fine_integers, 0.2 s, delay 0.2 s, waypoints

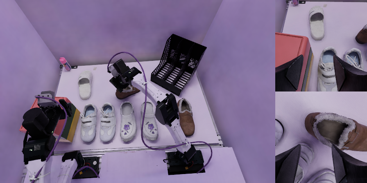R 433 52 145, 40 43 -81, 75 -66 2, 57. L 240 317 302, 96 3 -28, 4 -100 1, 56. Camera -100 -49 924, 53 0 -85, -5 -100 -3
43315,5201,14464,-25316,-11522,-8367,5682,24031,31717,30168,-25008,-578,-18786,5623

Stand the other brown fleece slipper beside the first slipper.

43194,5286,14066,-25338,-11594,-8154,5608,24260,33481,31060,-24052,-1659,-18746,5620
